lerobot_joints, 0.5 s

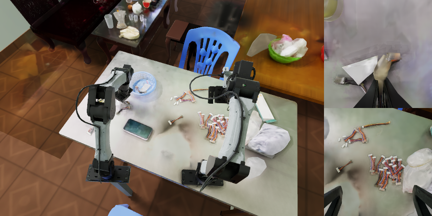R joints -13 76 98 -83 -6 -11, 273 -275 311, 49 -1 -87, -1 -100 1, 97. L joints -7 124 97 -62 -13 -66, 415 222 39, 2 23 -97, 86 -50 -9, 9. Camera -187 -35 956, 52 2 -85, 5 -100 1
{"right_j1.pos": -13.1, "right_j2.pos": 76.1, "right_j3.pos": 98.0, "right_j4.pos": -83.2, "right_j5.pos": -5.8, "right_j6.pos": -11.0, "right_grip.pos": 99, "left_j1.pos": -6.6, "left_j2.pos": 124.2, "left_j3.pos": 96.7, "left_j4.pos": -62.4, "left_j5.pos": -13.0, "left_j6.pos": -65.7, "left_grip.pos": 10}

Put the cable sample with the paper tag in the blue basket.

{"right_j1.pos": -13.1, "right_j2.pos": 76.1, "right_j3.pos": 98.0, "right_j4.pos": -83.2, "right_j5.pos": -5.8, "right_j6.pos": -11.0, "right_grip.pos": 100, "left_j1.pos": -6.4, "left_j2.pos": 121.8, "left_j3.pos": 99.5, "left_j4.pos": -62.9, "left_j5.pos": -12.3, "left_j6.pos": -66.0, "left_grip.pos": 4}
